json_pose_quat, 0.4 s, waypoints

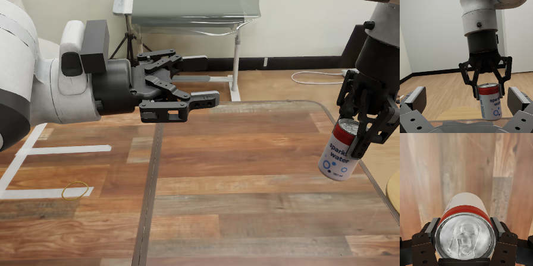R 389 -214 159, -3 21 -98, -100 0 3, 50. L 405 4 258, 14 -99 0, -98 -14 -15, 85. Camera -35 18 465, 83 0 -56, -1 -100 -2
{"right": {"position": [0.389, -0.214, 0.159], "rotation": [0.063, -0.704, 0.703, 0.083], "gripper": 0.050}, "left": {"position": [0.405, 0.004, 0.258], "rotation": [0.422, 0.499, -0.502, 0.566], "gripper": 0.085}}

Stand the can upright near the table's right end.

{"right": {"position": [0.384, -0.228, 0.111], "rotation": [0.001, -0.730, 0.684, 0.000], "gripper": 0.010}, "left": {"rotation": [0.421, 0.503, -0.502, 0.564]}}
